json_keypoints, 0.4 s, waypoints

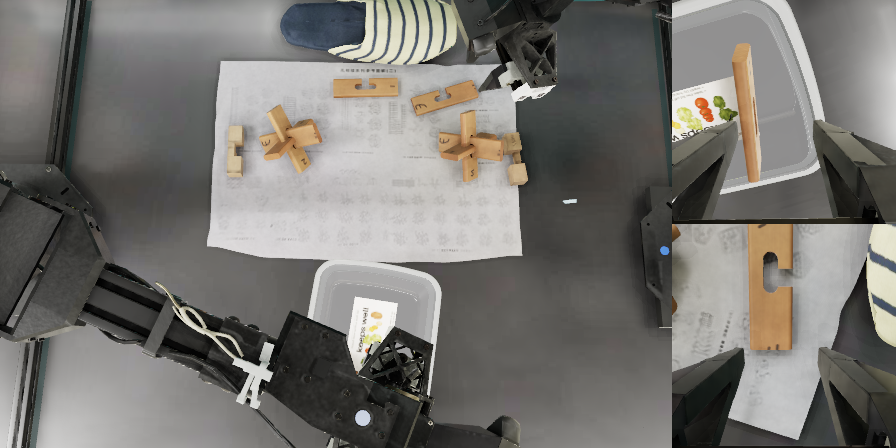R 243 -153 51, -10 35 -93, 95 33 2, 41. L -188 -13 136, 1 2 -100, -92 40 0, 41. Camera -141 14 790, 22 3 -98, 3 -100 -2
{"right": {"points": [255.1, -195.0, 162.3, 213.8, -162.6, 50.2, 271.3, -142.7, 51.2]}, "left": {"points": [-188.7, -14.8, 256.2, -216.1, -0.7, 136.3, -160.1, -24.8, 136.1]}}

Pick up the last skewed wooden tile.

{"right": {"points": [245.9, -199.5, 152.5, 204.3, -165.9, 40.8, 262.5, -147.2, 41.5]}, "left": {"points": [-188.7, -14.7, 256.2, -216.4, -0.5, 136.2, -159.8, -24.9, 136.1]}}
